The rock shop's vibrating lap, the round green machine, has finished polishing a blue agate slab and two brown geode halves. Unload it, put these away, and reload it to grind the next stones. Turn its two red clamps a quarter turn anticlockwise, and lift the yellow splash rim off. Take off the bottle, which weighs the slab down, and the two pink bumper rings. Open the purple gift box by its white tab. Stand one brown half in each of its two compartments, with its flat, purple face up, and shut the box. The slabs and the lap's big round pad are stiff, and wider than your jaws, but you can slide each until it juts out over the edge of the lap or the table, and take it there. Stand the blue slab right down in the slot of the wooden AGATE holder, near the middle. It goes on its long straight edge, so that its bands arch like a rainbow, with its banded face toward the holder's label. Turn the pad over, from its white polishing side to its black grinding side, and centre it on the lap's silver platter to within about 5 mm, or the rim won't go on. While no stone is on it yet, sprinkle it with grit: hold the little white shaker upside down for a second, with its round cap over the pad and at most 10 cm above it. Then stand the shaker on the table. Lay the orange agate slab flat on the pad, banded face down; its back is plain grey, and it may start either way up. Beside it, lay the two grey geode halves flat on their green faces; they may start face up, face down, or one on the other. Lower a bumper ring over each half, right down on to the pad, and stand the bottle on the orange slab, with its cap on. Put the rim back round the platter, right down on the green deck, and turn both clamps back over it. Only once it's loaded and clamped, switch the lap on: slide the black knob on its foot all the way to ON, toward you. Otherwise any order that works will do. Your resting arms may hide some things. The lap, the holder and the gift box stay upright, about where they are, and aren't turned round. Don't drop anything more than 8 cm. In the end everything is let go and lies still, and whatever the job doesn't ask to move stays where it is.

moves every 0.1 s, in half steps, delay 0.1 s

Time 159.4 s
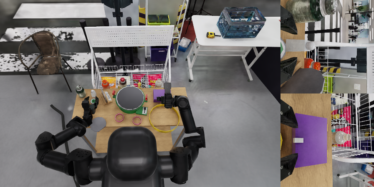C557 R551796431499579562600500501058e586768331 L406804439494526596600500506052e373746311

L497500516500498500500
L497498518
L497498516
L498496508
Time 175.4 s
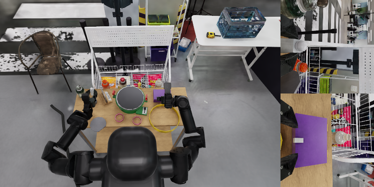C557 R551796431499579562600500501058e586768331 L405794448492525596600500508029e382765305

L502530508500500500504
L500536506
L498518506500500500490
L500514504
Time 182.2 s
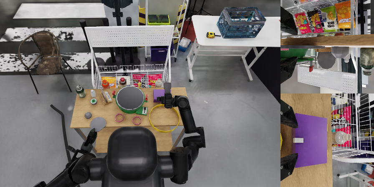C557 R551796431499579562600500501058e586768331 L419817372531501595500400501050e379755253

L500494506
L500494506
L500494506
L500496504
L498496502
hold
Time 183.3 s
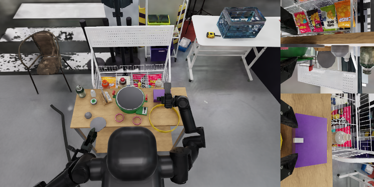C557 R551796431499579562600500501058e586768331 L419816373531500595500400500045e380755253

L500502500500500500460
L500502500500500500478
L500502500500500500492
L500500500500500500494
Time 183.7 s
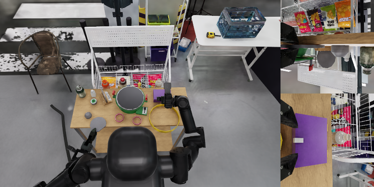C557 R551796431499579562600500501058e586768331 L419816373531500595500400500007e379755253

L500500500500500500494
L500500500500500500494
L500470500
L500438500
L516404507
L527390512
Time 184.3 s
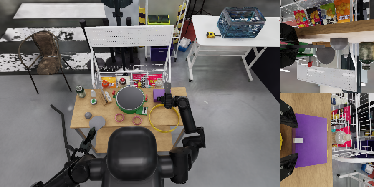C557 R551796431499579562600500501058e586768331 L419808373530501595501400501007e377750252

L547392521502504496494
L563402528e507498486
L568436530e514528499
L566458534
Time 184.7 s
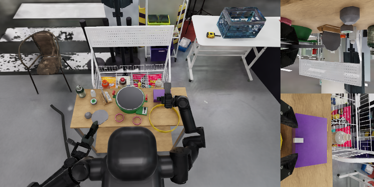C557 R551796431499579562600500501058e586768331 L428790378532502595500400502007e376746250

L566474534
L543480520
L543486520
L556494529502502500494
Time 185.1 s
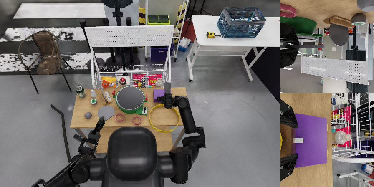C557 R551796431499579562600500501058e586768331 L439787383532501595500400501007e379754254

L566490534
L541494524
L541494522
L552496529
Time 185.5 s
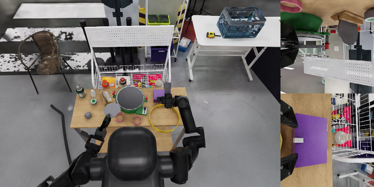C557 R551796431499579562600500501058e586768331 L450786389533500594500400500007e384765258

L564494534
L541494524
L541496522
L550498529500502500494
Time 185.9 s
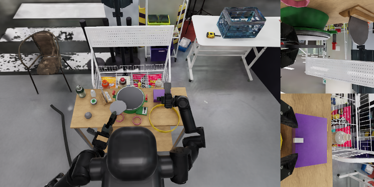C557 R551796431499579562600500501058e586768331 L461786394533500594500400500007e393775263

L554496529
L541494522e543532514
L531506514e538524506
L519516511
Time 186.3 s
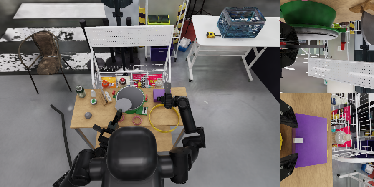C557 R551796431499579562600500501058e586768331 L470786399534500594500400500007e401783267

L515518511
L514512509
L508510504
L504510500
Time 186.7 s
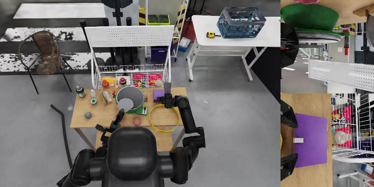C557 R551796431499579562600500501058e586768331 L473789401534500594500400501007e405785269

L502512500
L502512500
L500512500
L500506500
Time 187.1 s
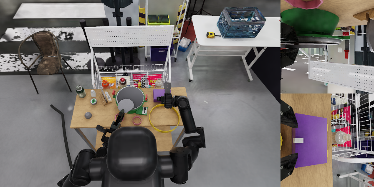C557 R551796431499579562600500501058e586768331 L473792401534500594500400500007e405785269

hold
hold
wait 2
L502498500500500500540
L502498500500500500540
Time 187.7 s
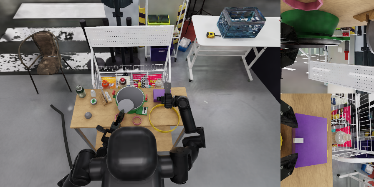C557 R551796431499579562600500501058e586768331 L473793401534500594500400500010e405785269

L500498500500500500540
L500500500500500500530
L500500500500500500518
L500500500500500500510
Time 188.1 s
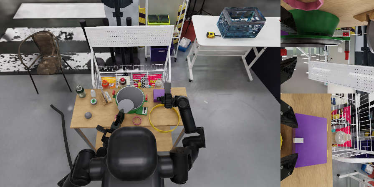C557 R551796431499579562600500501058e586768331 L473793401534500594500400500055e405785269

hold
hold
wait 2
L495500488
L491500477
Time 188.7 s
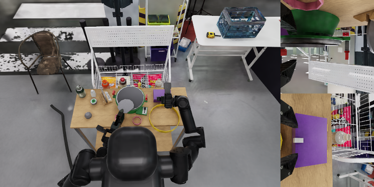C557 R551796431499579562600500501058e586768331 L473793401534500594499400500062e405785268

L491502481
L493500486
L493500486
L493502484
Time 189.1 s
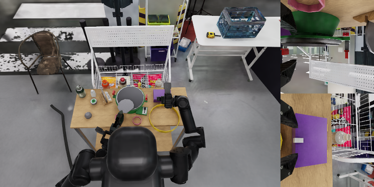C557 R551796431499579562600500501058e586768331 L472793397534500594499400500062e404784266

L493502486
L493500488
L494500492516500543500
L496500496531500586500
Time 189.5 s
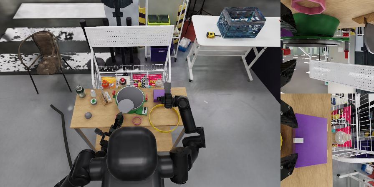C557 R551796431499579562600500501058e586768331 L471792395534500594506400497062e402782264

L498508500535500596500
L498508502535500594500
L498508502533498594500e481492517
L500508500533498596500e479488515
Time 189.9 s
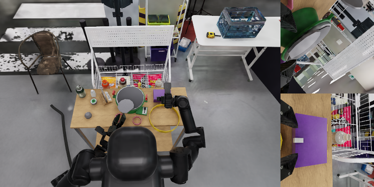C557 R551796431499579562600500501058e586768331 L471792394534499594569432474062e396780269

L496506502535500596500
L496502504535500596500
L498502502509502559500
L500500500481504519500
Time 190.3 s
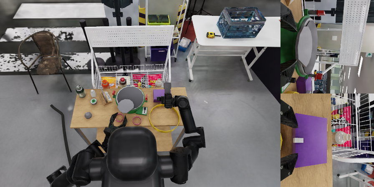C557 R551796431499579562600500501058e586768331 L471794394534502594594497466062e390776274

L500494500475506511500
L500490500477506511500
L498492500477504511500e483484521
L498492502477504511500e489490525
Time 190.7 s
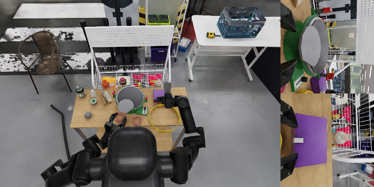C557 R551796431499579562600500501058e586768331 L471795394536523590593499463062e384771278

L498490504490504505500
L498486504
hold
hold
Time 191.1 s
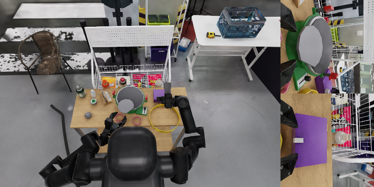C557 R551796431499579562600500501058e586768331 L470794395537530588592500461062e382770281

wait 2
L501502510
L503502520498504500500
L507502526
L504498530
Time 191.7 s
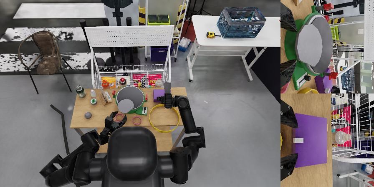C557 R551796431499579562600500501058e586768331 L471794397539531587591500460062e383771283

L511500527
L511502527
L511502527
L511502525
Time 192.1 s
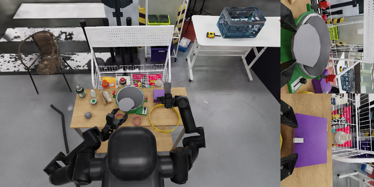C557 R551796431499579562600500501058e586768331 L473793402539531587591500460062e386774287

L509502523
L509502521
L507502516
L504502508
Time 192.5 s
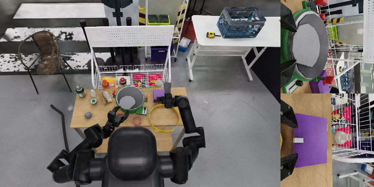C557 R551796431499579562600500501058e586768331 L475793407538530587592500460062e389776291

L504502508
L505504512
L507504514
L505506512
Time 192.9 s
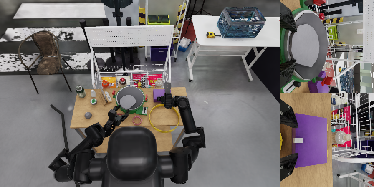C557 R551796431499579562600500501058e586768331 L476793409539530587592500460062e390777293

L504506508
L500506502
L500506500
L500506500
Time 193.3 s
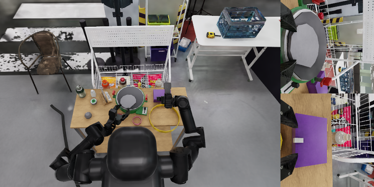C557 R551796431499579562600500501058e586768331 L476793410539530587591500460062e390777294

L500506500
L500506500
L500506500
L500506500
L500506500
L491488481
L484470463
L462468466496502504500
L443482473490506507500
L437490480489506509500
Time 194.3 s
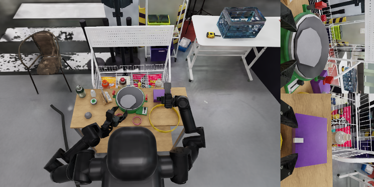C557 R551796431499579562600500501058e586768331 L470791404539536585591500458062e384771291

L437496486489506509500
L434506490487506509500
L428508494485506511500
L456506498492504506500
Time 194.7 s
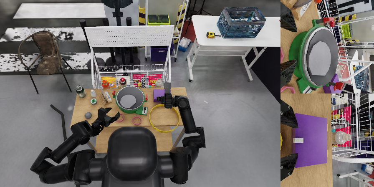C557 R551796431499579562600500501058e586768331 L457792400540547578589501454062e374759289

L454502501494502506500e482468493
L442512491485506509500e476452495
L426508496485506513500
L456504499492502508500
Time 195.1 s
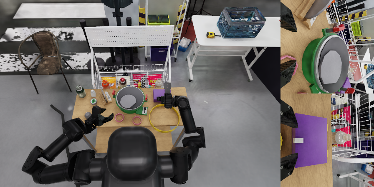C557 R551796431499579562600500501058e586768331 L446794399540557572587502450062e369749288

L456506499492502506500
L442510493486506507500
L426510496485506511500
L456506499492504508500
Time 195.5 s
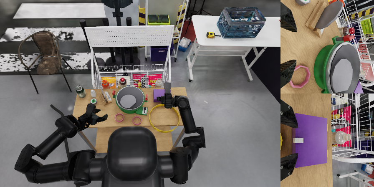C557 R551796431499579562600500501058e586768331 L435797398539565565585502447062e365738288

L456508498492504508500
L444510493487506509500
L428510496485506511500
L456506498492504506500
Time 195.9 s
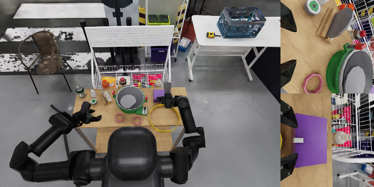C557 R551796431499579562600500501058e586768331 L424799396538574556582502443062e363729289

L454506499492502508500
L446512493485506509500
L434508498487506511500
L456508498492504508500e503458516
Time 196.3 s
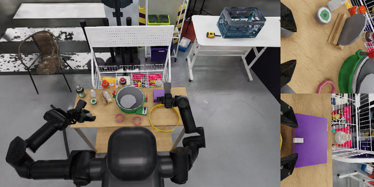C557 R551796431499579562600500501058e586768331 L413801395535580548580502440062e363719292

L466510494492504504500e503468514
L468506498492504504500
L466508500492502506500
L478504499494504504500
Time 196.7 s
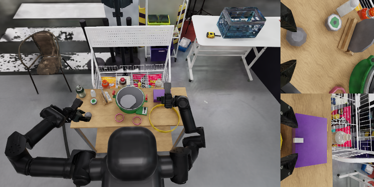C557 R551796431499579562600500501058e586768331 L404804394533585541578500438062e364711295

L482502499e502494506
L486500501498502502500
L490500503498502504500
L490498503
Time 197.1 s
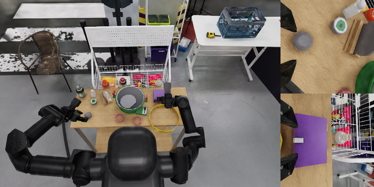C557 R551796431499579562600500501058e586768331 L400805393531587538577500437062e364708297

L490500499498502502500e500502502
L490500501498502502500
L498498502
L502498502
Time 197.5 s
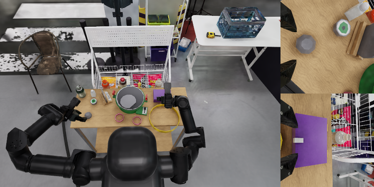C557 R551796431499579562600500501058e586768331 L397805393530588536577500436062e365708298

L504498502
L504498502
L504498502
L504498502
L504498502
hold
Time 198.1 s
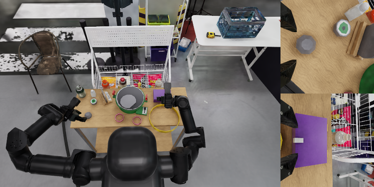C557 R551796431499579562600500501058e586768331 L397805393530588536577500436062e365707298

hold
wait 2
L505512510498510498508
L507526522498518498508
L501536522500510502506
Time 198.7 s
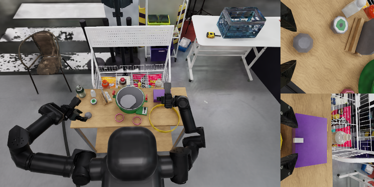C557 R551796431499579562600500501058e586768331 L399806395533588534573499432066e366706301

L503536512
L506528508
L502514506
L500512506
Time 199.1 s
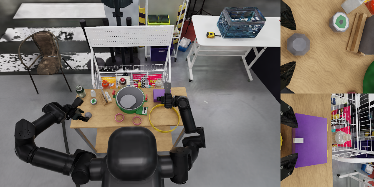C557 R551796431499579562600500501058e586768331 L400812397534588533571499430070e368705308

L502512508
L502514506
L502514506
L502514506
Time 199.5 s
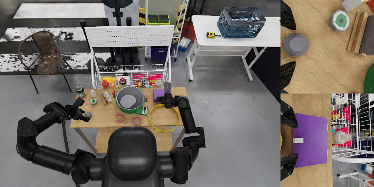C557 R551796431499579562600500501058e586768331 L401815398533588533571500430070e369705311

L500512506
L500508506
L498504504
hold
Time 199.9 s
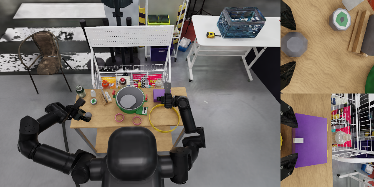C557 R551796431499579562600500501058e586768331 L402817399533588533571499430070e369706313

L496500502
hold
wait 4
L500500500500500500474
L500500500500500500474
